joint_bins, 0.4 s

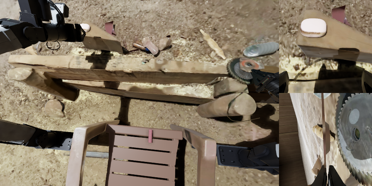R joints -32 110 33 48 -49 68, 394 -531 60, 89 33 -32, -30 -10 -95, 5. L joints -11 99 75 -18 -8 -7, 485 359 181, 75 0 -66, 0 -100 0, 87. Camera 60 1 564, 34 6 -94, 8 -100 -4

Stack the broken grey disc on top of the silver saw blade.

128 133 128 133 128 128 0 128 128 128 128 128 128 228
